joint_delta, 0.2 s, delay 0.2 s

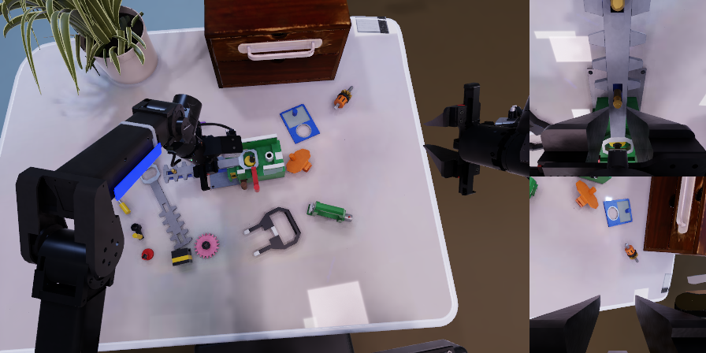R joints -24 85 60 -27 -23 70, 381 -354 291, 57 15 -81, 81 2 58, 39. L joints -20 152 121 -45 15 70, 479 61 70, 2 -26 -97, 100 1 2, 22. Camera 206 -40 759, 30 -3 -95, -16 -99 -2

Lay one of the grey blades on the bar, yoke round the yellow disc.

R500500500500500500499 L497508494510491501488
